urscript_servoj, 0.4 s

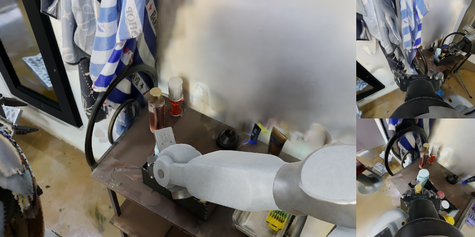R joints -133 -78 83 112 130 -14 28, 431 124 118, 36 45 -82, 79 -61 1, 29. L joints 143 -53 -114 -122 -52 34 52, 300 458 233, 75 -31 -59, -39 -92 -3, 102. Camera 17 -229 947, 54 38 -75, 58 -82 0
servoj([-2.3175, -1.3660, 1.4567, 1.9481, 2.2769, -0.2380, 0.4847]) # right
rq_move(183) # right
servoj([2.4945, -0.9181, -1.9853, -2.1350, -0.9008, 0.5889, 0.9086]) # left
rq_move(0) # left

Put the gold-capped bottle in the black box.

servoj([-2.3593, -1.3505, 1.4725, 1.9363, 2.2543, -0.2505, 0.4917]) # right
rq_move(150) # right
